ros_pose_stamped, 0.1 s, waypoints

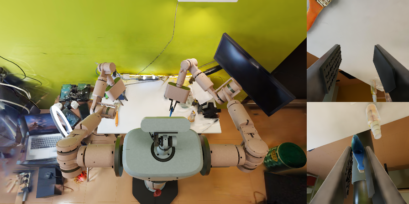R 378 -104 189, -48 18 -86, -38 -92 2, 14. L 485 244 99, -28 -34 -90, 82 -57 -4, 43. Camera -160 49 1291, 47 -2 -88, -1 -100 2
right_pose: {position: {x: 0.3784, y: -0.1037, z: 0.1891}, orientation: {x: -0.945, y: 0.191, z: 0.263, w: 0.041}}
right_gripper: {position: 0.0144}
left_pose: {position: {x: 0.4850, y: 0.2444, z: 0.0990}, orientation: {x: 0.862, y: 0.453, z: -0.207, w: 0.088}}
left_gripper: {position: 0.0433}

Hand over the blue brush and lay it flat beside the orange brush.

right_pose: {position: {x: 0.4086, y: -0.0486, z: 0.1804}, orientation: {x: -0.880, y: 0.400, z: 0.238, w: 0.096}}
right_gripper: {position: 0.0000}
left_pose: {position: {x: 0.4956, y: 0.2328, z: 0.1085}, orientation: {x: 0.843, y: 0.481, z: -0.217, w: 0.107}}
left_gripper: {position: 0.0436}
